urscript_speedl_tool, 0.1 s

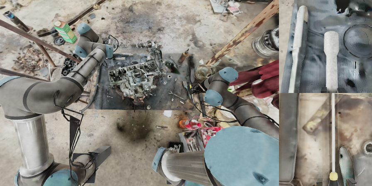R 430 750 246, -4 100 2, -100 -4 -7, 32. L -209 763 563, 41 91 -1, -1 0 -100, 16. Camera 792, 2 95 31, 100 -2 0

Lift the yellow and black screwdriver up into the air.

speedl(in_tool([0.000, -0.002, 0.009, 0.00, 0.00, 0.00]), a=5) # right
rq_move(159) # right
speedl(in_tool([-0.004, 0.000, 0.009, 0.00, 0.00, 0.00]), a=5) # left
rq_move(255) # left
